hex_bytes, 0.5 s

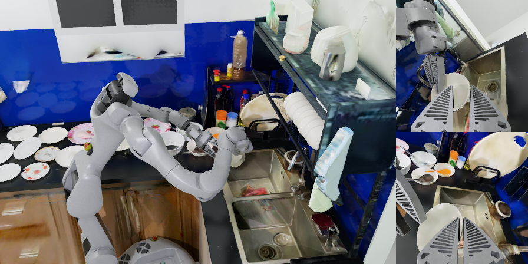R 236 1192 1557, 17 74 65, 95 -29 8, 8. L 132 1207 1548, 76 35 -56, -61 69 -40, 40. Camera 1468, 0 56 83, 100 0 0

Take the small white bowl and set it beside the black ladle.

7B3765872800800800FFF82D78E69B7FB7FF79CA6F
